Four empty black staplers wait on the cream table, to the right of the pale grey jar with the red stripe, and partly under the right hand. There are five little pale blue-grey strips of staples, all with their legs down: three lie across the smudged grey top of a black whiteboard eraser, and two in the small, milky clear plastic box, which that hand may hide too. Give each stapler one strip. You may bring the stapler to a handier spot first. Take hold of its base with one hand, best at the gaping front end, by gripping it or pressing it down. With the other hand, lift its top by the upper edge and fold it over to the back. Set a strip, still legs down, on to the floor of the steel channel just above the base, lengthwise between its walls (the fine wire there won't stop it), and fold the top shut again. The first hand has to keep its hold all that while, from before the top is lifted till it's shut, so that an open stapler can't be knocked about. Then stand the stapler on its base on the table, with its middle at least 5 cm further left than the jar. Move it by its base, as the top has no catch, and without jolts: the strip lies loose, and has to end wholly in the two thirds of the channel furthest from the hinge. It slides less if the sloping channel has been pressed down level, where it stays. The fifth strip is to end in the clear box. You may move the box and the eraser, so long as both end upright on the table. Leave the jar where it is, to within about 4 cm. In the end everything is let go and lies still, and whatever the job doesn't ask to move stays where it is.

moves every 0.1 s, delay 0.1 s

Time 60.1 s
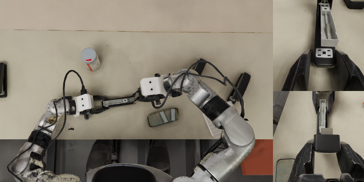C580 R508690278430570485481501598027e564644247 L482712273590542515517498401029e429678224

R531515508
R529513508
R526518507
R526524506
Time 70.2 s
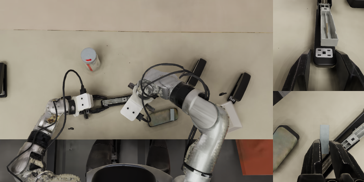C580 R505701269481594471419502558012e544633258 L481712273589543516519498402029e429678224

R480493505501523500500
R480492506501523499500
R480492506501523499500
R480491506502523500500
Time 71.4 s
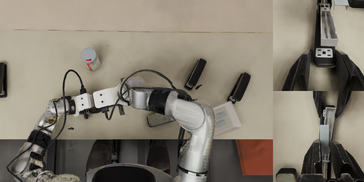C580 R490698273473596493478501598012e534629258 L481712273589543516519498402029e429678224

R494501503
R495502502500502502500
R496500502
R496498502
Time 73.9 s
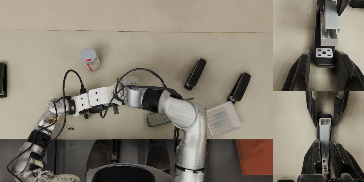C580 R485701274471595492481502598012e531633259 L481712273589543516519498402029e429678224

R501508501
R501508502
R501509502
R502508502
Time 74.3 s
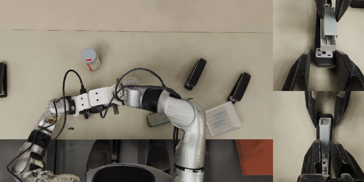C580 R485703274471595492481503598012e531634260 L481712273589543516519498402029e429678224

R502509501
R502510500
R501509499
R501506499
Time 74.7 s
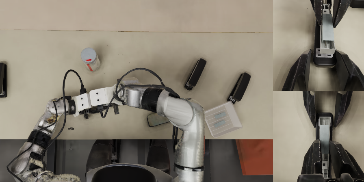C580 R486705274471595492482503598012e531636260 L481712273589543516519498402029e429678224

R501505499
R502504499
R502503499
R502503499
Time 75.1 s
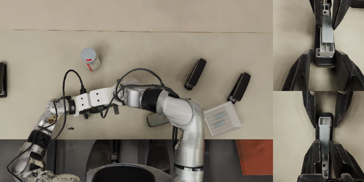C580 R485706274471595492481502598012e531636260 L481712273589543516519498402029e429678224

R501503499
R501503499
R501502500
hold
hold
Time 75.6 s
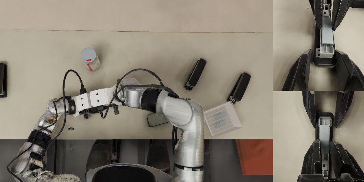C580 R485707274471595493481502598012e530636260 L481712273589543516519498402029e429678224

hold
hold
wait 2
R501501501500500499508
R501501501500500499508
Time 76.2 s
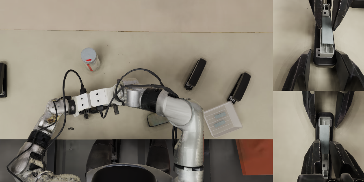C580 R485707274471595493481502598013e530636260 L481712273589543516519498402029e429678224

R501500500499501500505
R501500498
R501500498
hold
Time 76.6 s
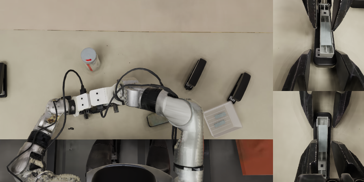C580 R485707275471595493481501598018e530637260 L481712273589543516519498402029e429678224

hold
hold
R500497500
R500495500
R499486500
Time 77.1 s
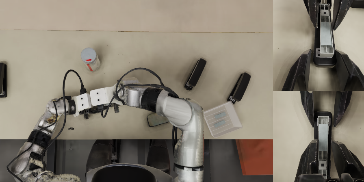C580 R486707275471596493481502598018e530637260 L481712273589543516518498402029e429678224

R498478501
R495476503
R494478503502499502500
R494485502502499502500
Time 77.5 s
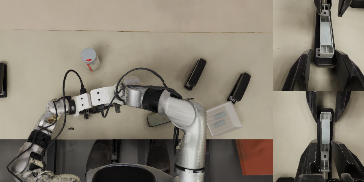C580 R487703274474596491482504598019e531633260 L481712273589543516518498402029e429678224

R494490503502499502500
R494493503502500503500
R494493504503500503500
R494493504503500503500
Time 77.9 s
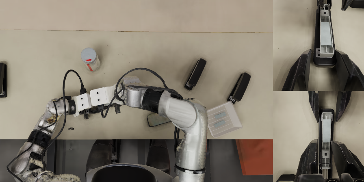C580 R487701273474596491481505598019e531632259 L481712273589543516518498402029e429678224

R494493504502500502500
R495494504
R496496503
R497499500
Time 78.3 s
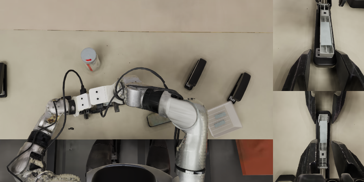C580 R487699275473596493482503598019e531631259 L481712273589543516518498402029e429678224

hold
hold
hold
hold
R508499502500500504521
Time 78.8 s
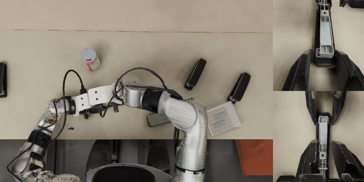C580 R486699274473596492481503598019e531631259 L481712273589543516518498402029e429678224

R516499504499500507521
R528500504498499511511
R535502504497498512500
R535502504498498513500
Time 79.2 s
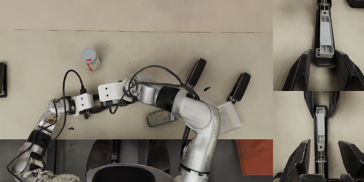C580 R490698276464593492483502599039e539631258 L481712273589543516518498402029e429678224

R534502502498497514500
R535501502497497514500
R536501504497497514500
R536501505498497514500
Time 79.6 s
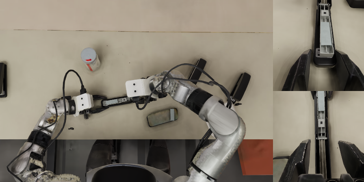C580 R506698279446584489483502599039e555636253 L481712273589543516518498402029e429678224

R537502506499498515500
R535501507499498515500e517526489
R529511507500498510500
R526521508501499506500
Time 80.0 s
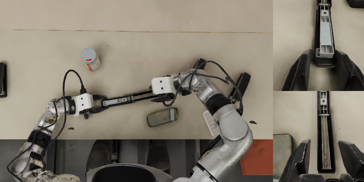C580 R519701280434573486482503598039e562644249 L481712273589543516518498402029e429678224

R516516505
R509514503
R504513501
R502512499
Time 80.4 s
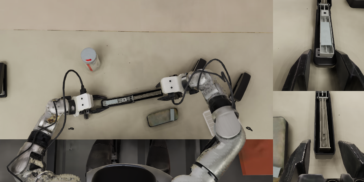C580 R524706282431571486480501598039e561651249 L481712273589543516518498402029e429678224

R502505499
R501502498
R501502497
R501502497499500500483
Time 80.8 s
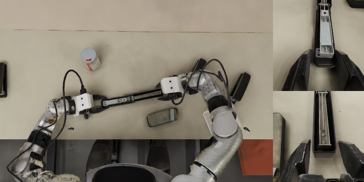C580 R524708282431571486480500598039e560653249 L481712273589543516518498402029e429678224

R501502497499500500483
R501502497499500500490
R501502498
R501502498
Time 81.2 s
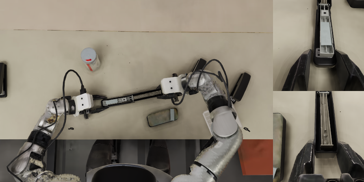C580 R524708282431571486480500598026e560653249 L481712274589543516519498402029e429678224

R501501499
R501501499499500500506
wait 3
R499495499
R497490499
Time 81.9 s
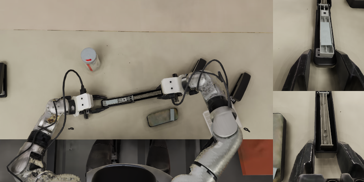C580 R524708282431571486481501598026e561653249 L481712273589543516518498402029e429678224

R492479498
R487470499
R478463496 L499502500
R470461494 L499502499
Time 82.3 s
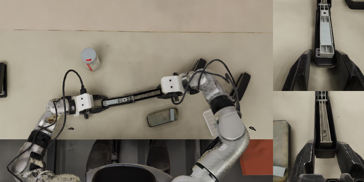C580 R523702281432572486482502598026e562647248 L482712273589542516518498402029e429678224

R462465492
R456469491
R454477490
R452483489e490496508
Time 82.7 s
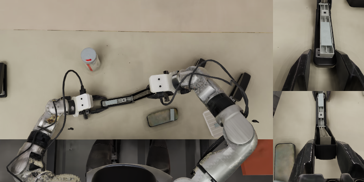C580 R513691280433573487482501598026e562639248 L481713273589543516518498402029e429678224

R463489492e492501507
R463495492
R462501491
R467502493
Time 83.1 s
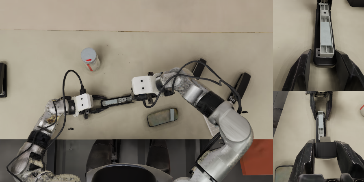C580 R499688277431571486481501598026e559638251 L481713273589543516519498402029e429678224

R470508493
R468513493
R472512494
R476517496
